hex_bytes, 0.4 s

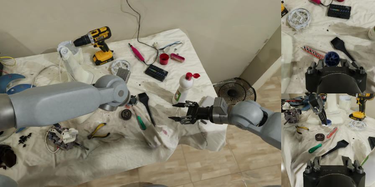R 141 744 344, -76 57 32, 37 -3 93, 59. L -47 727 395, 15 91 40, 94 0 -35, 45. Camera 846, 0 86 51, 100 0 0

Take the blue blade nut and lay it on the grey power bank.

97871F9897909258716A4800800800800800800FFF
